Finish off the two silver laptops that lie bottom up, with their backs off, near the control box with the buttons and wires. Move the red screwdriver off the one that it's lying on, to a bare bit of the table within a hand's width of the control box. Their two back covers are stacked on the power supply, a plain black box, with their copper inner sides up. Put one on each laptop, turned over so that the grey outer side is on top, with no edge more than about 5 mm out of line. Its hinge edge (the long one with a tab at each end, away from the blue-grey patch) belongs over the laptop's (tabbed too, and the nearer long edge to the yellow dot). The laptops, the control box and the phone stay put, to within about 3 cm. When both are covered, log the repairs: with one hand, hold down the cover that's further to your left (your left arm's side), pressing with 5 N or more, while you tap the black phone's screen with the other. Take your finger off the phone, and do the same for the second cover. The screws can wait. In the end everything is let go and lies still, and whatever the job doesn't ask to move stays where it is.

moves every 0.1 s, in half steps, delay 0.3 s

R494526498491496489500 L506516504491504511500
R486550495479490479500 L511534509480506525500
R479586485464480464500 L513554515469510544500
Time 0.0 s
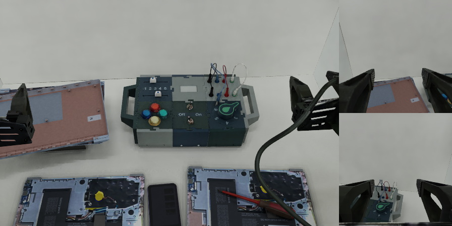C551 R570607358482521596402500482067 L432602349501511599600503499067

R470612474455472455500 L513562517462514560500
R468634466445464452500 L511564519460516568500
R476594474462474470500 L509544515471512550500
R482602471458474467500 L509550517468512558500
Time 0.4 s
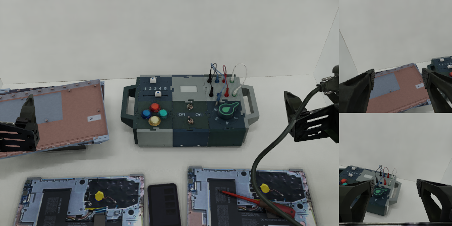C551 R568617356481537591404512475067 L433610350502525597598519493067

R487620459451464459494 L507568520463514572500
R489646447437452448494 L509584523457518583500
R500650442435450450500 L509588523459518586500
R506650440433448454500 L507586522463514582500
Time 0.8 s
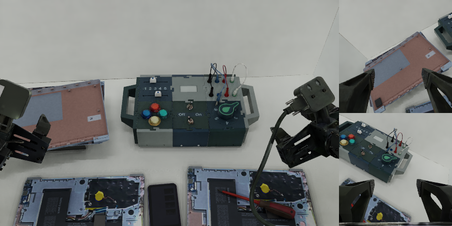C551 R565636352478564573415525453066 L434623352495547588585548479067

R514632441437448458500 L507572518471512572500
R520614443438450462500 L507560516476512563500
R519594457450456469500 L505550512485508541500
R516582467459464477500 L505542510494504524500
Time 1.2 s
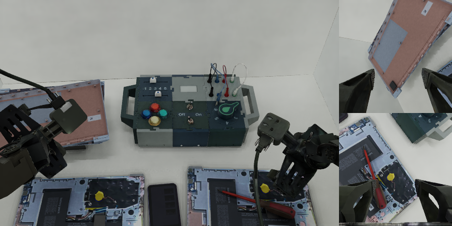C551 R565662341486593535443521421061 L435641354475563573551573454067

R507568482477476487500 L503522508501502510500
R503556492490486493500 L502506504
R498530502498490498500
R496512502500494500500
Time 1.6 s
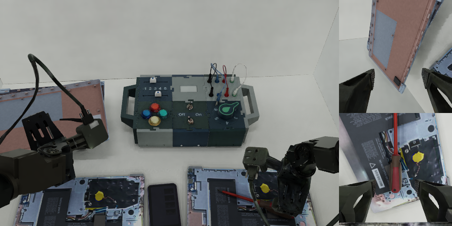C551 R569680333498600502466501406061 L436651356463563568531577445067

hold
R496498500
R496498500
R496498500
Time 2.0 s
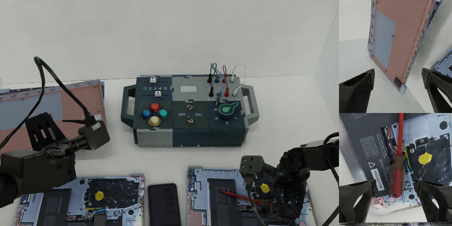C551 R570686332500600499469499405061 L436651357463563569529578445067

R496498500
R496498500
R496496500
hold
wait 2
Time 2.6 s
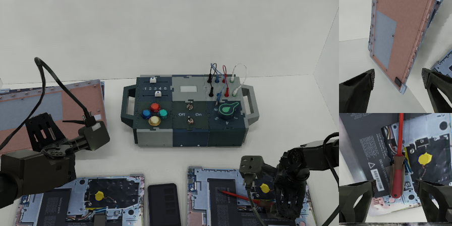C551 R569686333500600499469499405061 L436651356463562569529578445067

hold
R498512500 L494522504494492496500
R500526500 L489544509488486493500
R500536496500502500495 L479574517483476489500
R503538492498502498495 L473590522479470487500
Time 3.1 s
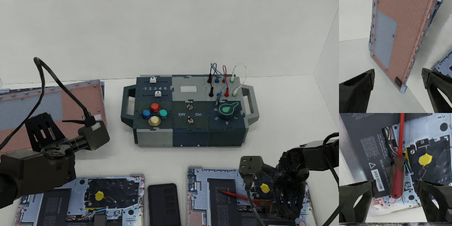C551 R569686333500600500470500405061 L436651356462562569530578445067

R503534492 L470586530481470487500
R501532492 L470578536483472487500
R501526492498502500500 L478564539491478489500
R500520494 L482554535497486492500
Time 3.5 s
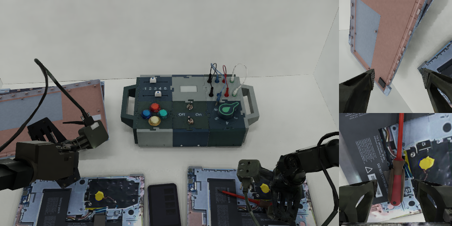C551 R569691333500600500470500405057 L433664358458571556541570442067

R503512492498502500493 L492544524498494496500
R504506494500502500493 L495538516
R502504494500502500460 L499532510
R502504494498502500460 L497528508
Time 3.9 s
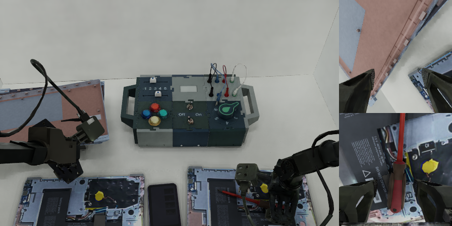C551 R568695333500600500470500405055 L430676363456577547551564443067

R504504492498502500463 L497522508
R504504492498502498474 L498520506
R504504492498502498474 L496512506
R504504492498502500474 L496506506
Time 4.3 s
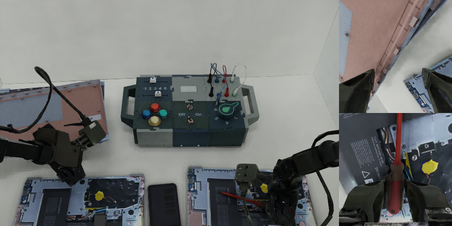C551 R568695333500600501470501405027 L430681364456577547551564443067

R504504492 L498502500
R504504492 L499500492
R504504494 L501500480
R502504494 L504500468
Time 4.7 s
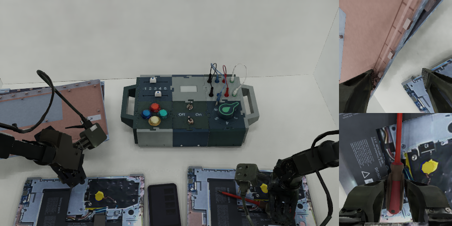C551 R568695333500600501470501405027 L430683364456577547551564443067

R504504494 L507498456
R504504492 L511498451
R504504492 L513498449
R504504492 L511500447
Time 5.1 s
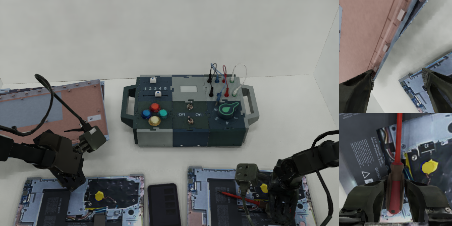C551 R568695333500600501470501405027 L430683361456577547552564443067

R504504492 L509500448
R504504494 L509500454
R502502494 L504498464
R502502494 L502500472
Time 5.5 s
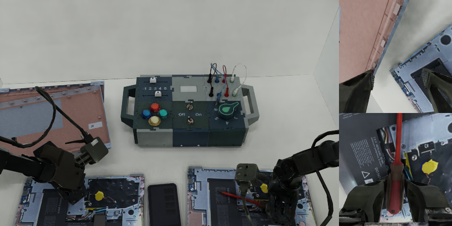C551 R568695333500600501469501405027 L432683353456577547552564443067

R502502494 L499500482
R504502494 L499500490
R504502494 L498492496
R502502494 L496484498
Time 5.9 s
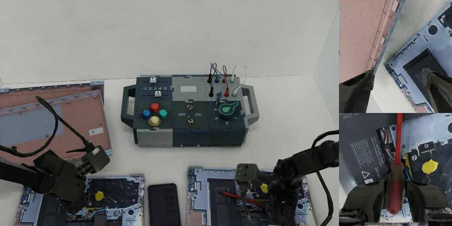C551 R568695333500600501469501405027 L433683348457577547551564443067

R502502494 L496472502
R504502494 L496462506
R504502494 L521468517512508505500
R502502494 L542476527521518509500
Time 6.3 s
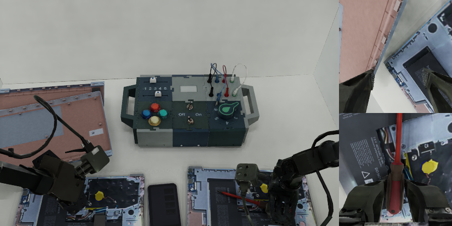C551 R568695333500600501469501405027 L433682347457577547552564443067

R502502494 L560484530525528516500
R504502494 L563490524521530517500
R504502494 L553492519519526517500
R502502494 L545492519517522515500
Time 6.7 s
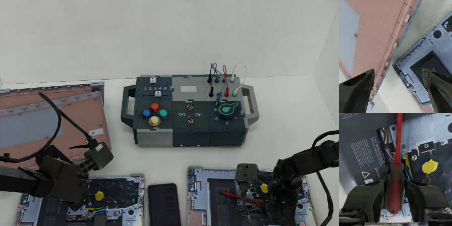C551 R568695333500600501469501405027 L437676350457571555546570445067

R502502494 L535494516513516511500
R504502494 L529496516511512509500
R504502494 L517498511508506504500
R502502494 L508500506
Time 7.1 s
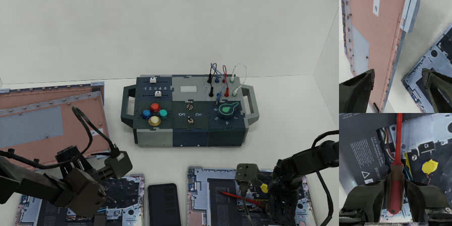C551 R568695333500600501469501405027 L446675353460561569531580448067

R502502494 L504500504
R502502494
R504502494
R504502494
